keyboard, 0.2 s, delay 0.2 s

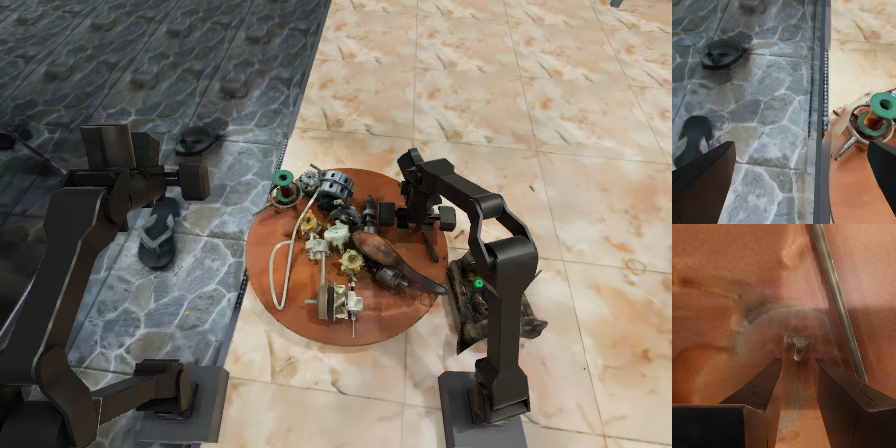R 199 806 510, 1 100 8, 100 0 -10, 17. L -312 528 458, 1 62 79, 100 -1 -1, 69. Camera 823, 0 84 55, 100 0 0

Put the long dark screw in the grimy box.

R> d1 e1 x17
